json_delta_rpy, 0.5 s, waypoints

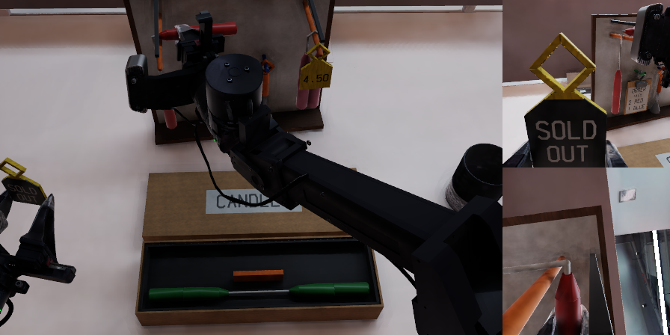R 546 103 257, 90 43 0, 6 -12 99, 16. L 309 266 219, 99 -16 0, -16 -99 0, 44. Camera 4 -1 721, 58 2 -82, 2 -100 -1

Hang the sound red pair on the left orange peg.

{"right": {"position": {"x": 1.7, "y": -13.8, "z": -19.4}, "rotation": {"roll": 20.5, "pitch": 6.6, "yaw": -9.5}, "grip": 0.00}, "left": {"position": {"x": 0.0, "y": 0.0, "z": 0.2}, "rotation": {"roll": 0.0, "pitch": 0.1, "yaw": 0.0}, "grip": 0.00}}
